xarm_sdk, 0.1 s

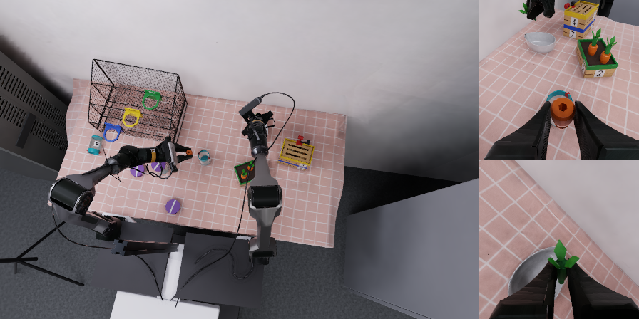R 511 -216 128, 61 1 -79, 57 -71 42, 12. L 316 34 146, 33 -79 -51, -92 -39 1, 23. Camera -6 -209 1212, 29 4 -96, 14 -99 1
right.set_servo_cartesian([511.0, -215.8, 128.2, 151.9, -25.9, 51.8])
right.set_gripper_position(105)
left.set_servo_cartesian([316.4, 33.7, 146.3, 179.0, -59.5, -66.1])
left.set_gripper_position(197)

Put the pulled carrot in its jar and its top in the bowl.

right.set_servo_cartesian([507.9, -227.2, 89.2, 157.4, -21.0, 48.1])
right.set_gripper_position(0)
left.set_servo_cartesian([316.2, 33.7, 146.5, 178.9, -59.5, -66.1])
left.set_gripper_position(0)
